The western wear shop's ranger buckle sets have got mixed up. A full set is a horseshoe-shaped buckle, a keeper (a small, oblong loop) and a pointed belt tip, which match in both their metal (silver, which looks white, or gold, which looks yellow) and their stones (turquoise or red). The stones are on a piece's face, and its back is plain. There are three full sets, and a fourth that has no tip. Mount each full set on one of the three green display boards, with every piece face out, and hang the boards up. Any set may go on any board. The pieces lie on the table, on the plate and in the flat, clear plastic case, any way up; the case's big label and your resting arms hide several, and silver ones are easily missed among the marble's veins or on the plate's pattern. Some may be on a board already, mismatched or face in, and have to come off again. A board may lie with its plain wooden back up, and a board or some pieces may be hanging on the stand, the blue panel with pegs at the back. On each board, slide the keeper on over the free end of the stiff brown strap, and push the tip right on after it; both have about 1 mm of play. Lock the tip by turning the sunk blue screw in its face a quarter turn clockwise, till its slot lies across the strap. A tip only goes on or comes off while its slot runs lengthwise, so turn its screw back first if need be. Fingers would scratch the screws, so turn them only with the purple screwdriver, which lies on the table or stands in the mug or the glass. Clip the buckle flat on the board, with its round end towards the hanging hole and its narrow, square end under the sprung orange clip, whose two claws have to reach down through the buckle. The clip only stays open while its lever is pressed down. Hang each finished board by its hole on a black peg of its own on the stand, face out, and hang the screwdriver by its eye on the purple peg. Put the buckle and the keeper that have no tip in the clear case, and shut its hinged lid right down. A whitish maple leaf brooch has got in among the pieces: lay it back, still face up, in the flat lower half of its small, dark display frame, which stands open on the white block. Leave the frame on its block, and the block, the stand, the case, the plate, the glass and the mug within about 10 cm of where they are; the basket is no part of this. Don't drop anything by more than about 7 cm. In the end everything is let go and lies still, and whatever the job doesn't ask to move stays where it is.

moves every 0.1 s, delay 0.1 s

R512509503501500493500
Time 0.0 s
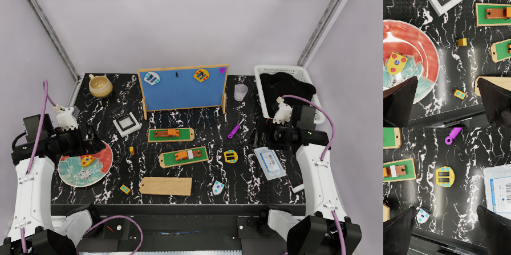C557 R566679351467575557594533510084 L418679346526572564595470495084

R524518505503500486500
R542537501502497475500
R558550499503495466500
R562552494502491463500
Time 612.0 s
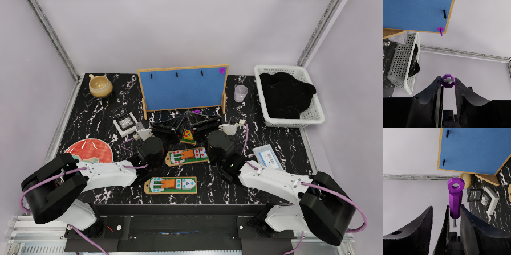C557 R504659367474507596515599497036 L498663368527501596483402506017

R501512494498499498500
R501510495
R501505497
R501501498
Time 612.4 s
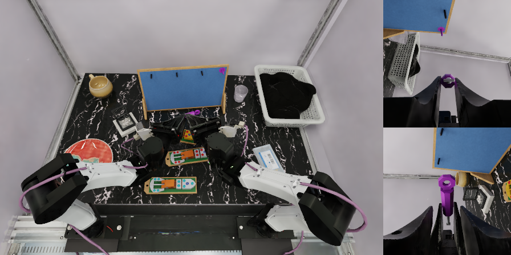C557 R504662366473509596517598496036 L498663368527501596483402506017

hold
hold
hold
hold
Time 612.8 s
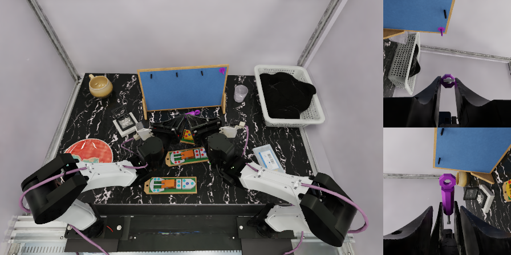C557 R504661366473509596517598496036 L498663368527501596483402506017

hold
R500502503499501499500
R501502505
R501502505
R501502505
R500501505
R499501504
R499501504
R499501504
R500501504
R499500504
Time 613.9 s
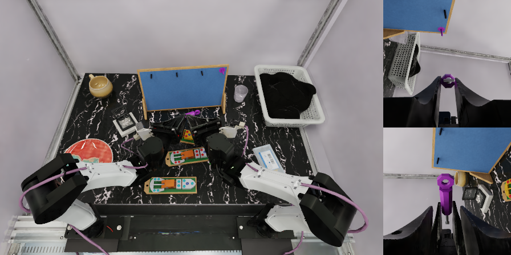C557 R504662366473510596518598495036 L498663368527501596483402506017

R499498503
R499496503
R500495502
R500496501
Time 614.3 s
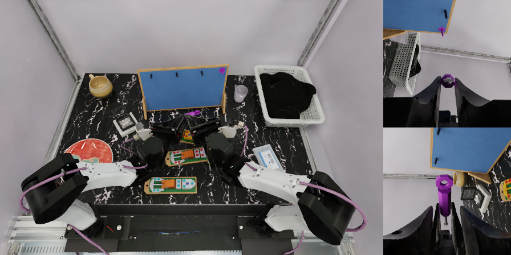C557 R504663367473510596518598495036 L498664368527501596484402506017

R500498501
R500499500
hold
hold
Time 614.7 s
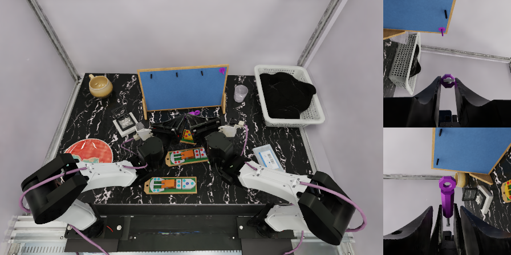C557 R504662367474510596518598495036 L498664368527501596484402506017

R499500500
R499500502
R498500503
R497500504
R497499504
R497499504501499501500
R497498505
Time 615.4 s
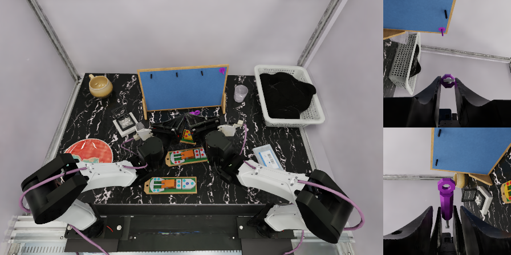C557 R504663368474510596518598494036 L498664368527501596484402506017

R497498507
R495496508
R495494509502499502500
R494494509502499502500
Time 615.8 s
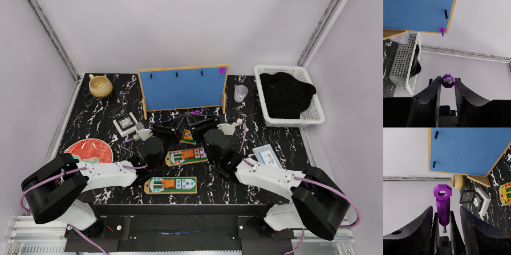C557 R503664370474512596519598493036 L498664368527501596484402506017

R495494508
R496494506502499502500
R498494503502499502500
R498493501503499502500
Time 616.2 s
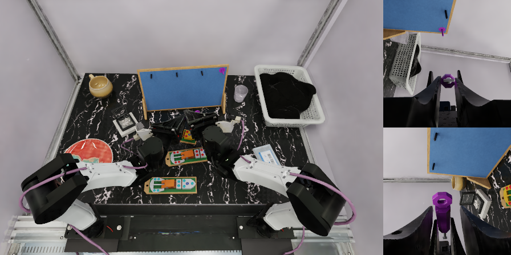C557 R503664373475512596519598493036 L498664368527502596484402506017

R498493501503499502500
R498493501503499502500
R498494500
R498495500
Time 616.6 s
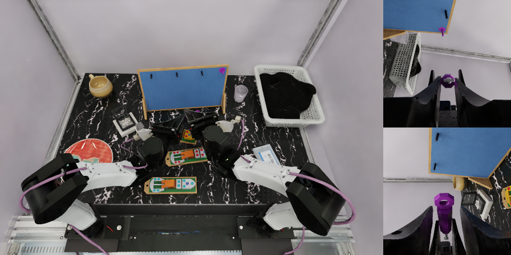C557 R503664373474511596518598494036 L498664368527502596484402506017

R499497500
hold
hold
hold
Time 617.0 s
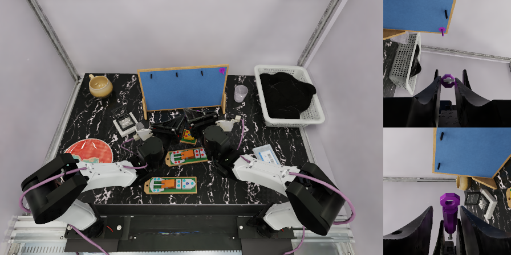C557 R502662373474509596516599496036 L498664368527502596484402506017

R500502500
R500502500
R500502500
R500502500
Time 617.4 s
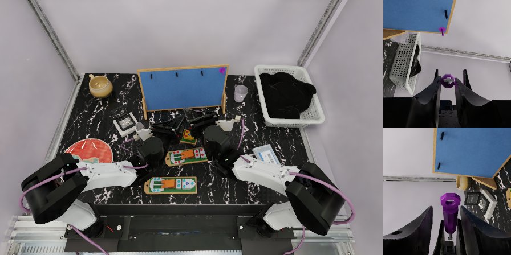C557 R502662373474509596517598496036 L498664368527502596484402506017

hold
hold
R500501499499500499472
R500501499499500499472
R500500499499500500481
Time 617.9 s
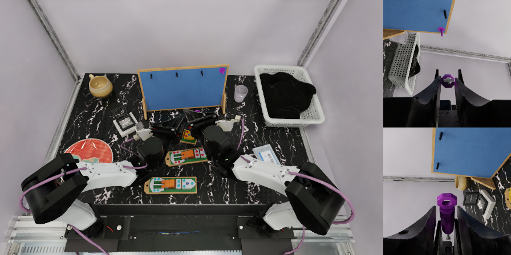C557 R502663373474509596518598496026 L498663368527501596483402506017

R500500499500500500483
R500500499500500500483
R500500499500500500483
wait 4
R501500500500500500514
R501500500500500500510
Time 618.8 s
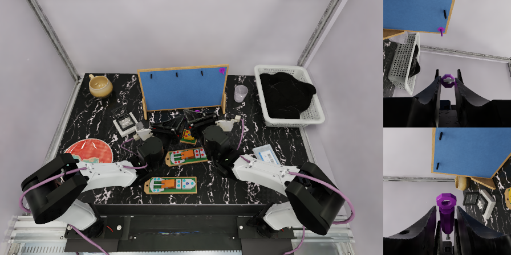C557 R502663373474509596518598495026 L497663368527501596483402506016

R501500500500500500509
hold
hold
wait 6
R502500498
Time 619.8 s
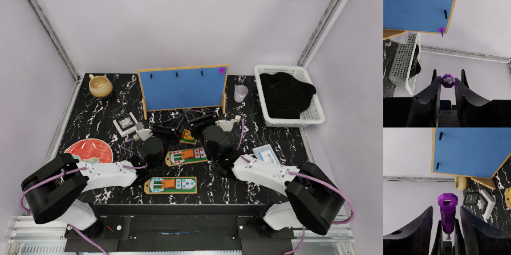C557 R502663373474509596518598495036 L497664368527501596484402506017

R504500497
R505500496
R506501495
R505504497
R504504498
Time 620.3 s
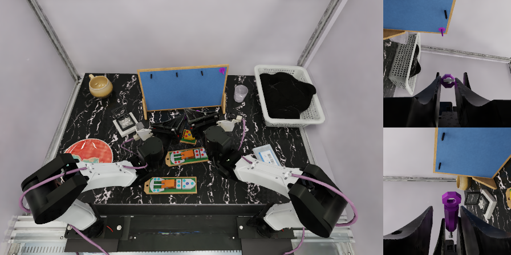C557 R503661372474508596517598496036 L498664368527501596484402506017

R502505499
R502505499
R502505499
R503505499
R502504500
R502503500
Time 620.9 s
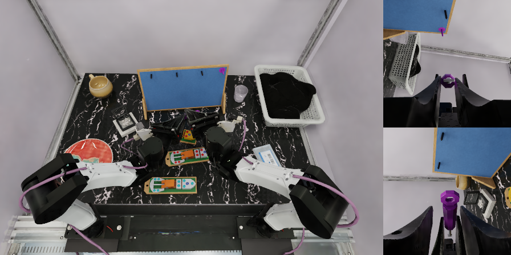C557 R503662372473509596517598496036 L498664368527501596484402506017

hold
hold
hold
hold
